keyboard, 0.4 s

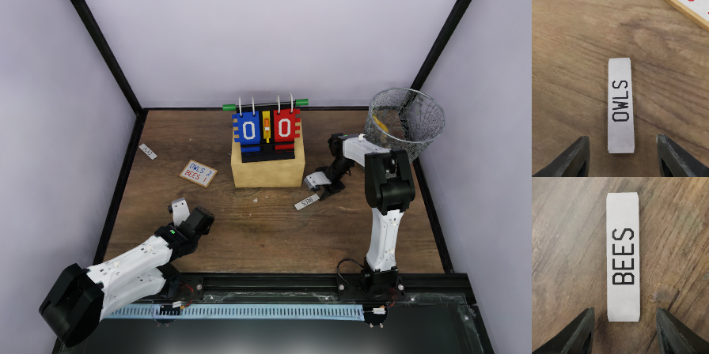R 179 938 496, -39 89 -23, -47 2 88, 42. L -280 911 377, -29 72 63, 92 2 40, 43. Camera 959, -1 86 52, 100 1 0

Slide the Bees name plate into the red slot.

R> a3 r26 s8 i1 e9
